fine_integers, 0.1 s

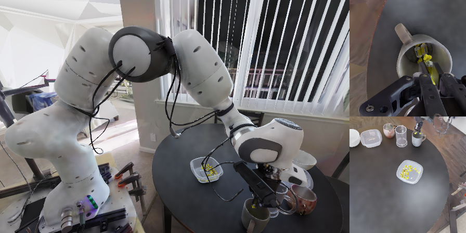R 527 -386 138, -2 1 -100, 34 94 0, 12. Camera 71 -507 663, 51 76 -41, 83 -56 -1
52671,-38604,13764,-5428,-30676,-104,1234

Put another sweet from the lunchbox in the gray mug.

53336,-39022,9032,-5457,-30854,19,0
